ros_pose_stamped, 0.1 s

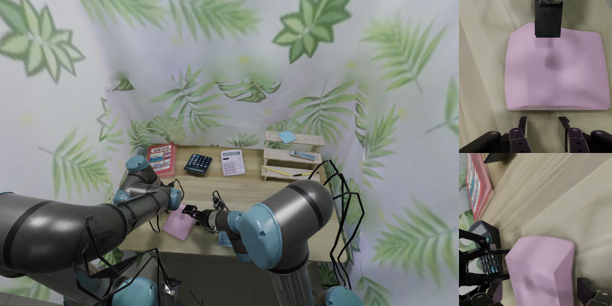R 330 217 42, 30 70 -65, -27 -59 -76, 88. L 379 323 25, -11 -23 -97, -91 41 0, 41. Camera -65 48 986, 63 0 -77, 3 -100 2
right_pose: {position: {x: 0.3295, y: 0.2171, z: 0.0417}, orientation: {x: -0.888, y: 0.188, z: -0.083, w: 0.411}}
right_gripper: {position: 0.0876}
left_pose: {position: {x: 0.3788, y: 0.3228, z: 0.0251}, orientation: {x: 0.541, y: -0.832, z: 0.068, w: 0.107}}
left_gripper: {position: 0.0406}

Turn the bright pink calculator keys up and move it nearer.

right_pose: {position: {x: 0.3297, y: 0.2171, z: 0.0397}, orientation: {x: -0.888, y: 0.188, z: -0.083, w: 0.411}}
left_pose: {position: {x: 0.3788, y: 0.3228, z: 0.0239}, orientation: {x: 0.541, y: -0.832, z: 0.069, w: 0.107}}
left_gripper: {position: 0.0399}
